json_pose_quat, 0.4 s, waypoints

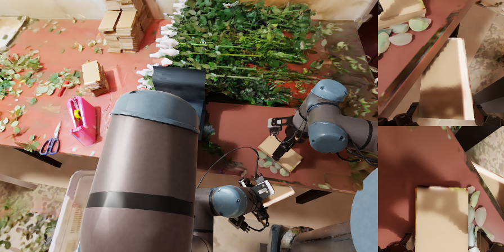R 358 -210 17, -19 17 -97, -71 65 26, 87. L 196 -128 -41, 20 -41 -89, -90 -44 0, 78. Camera 51 27 781, 47 14 -87, 9 -99 -11
{"right": {"position": [0.358, -0.210, 0.017], "rotation": [0.054, 0.399, -0.908, -0.119], "gripper": 0.087}, "left": {"position": [0.196, -0.128, -0.041], "rotation": [0.123, 0.826, -0.512, 0.198], "gripper": 0.078}}

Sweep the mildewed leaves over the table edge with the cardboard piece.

{"right": {"position": [0.349, -0.203, 0.017], "rotation": [0.053, 0.400, -0.907, -0.119], "gripper": 0.088}, "left": {"position": [0.196, -0.128, -0.042], "rotation": [0.122, 0.828, -0.510, 0.198], "gripper": 0.037}}
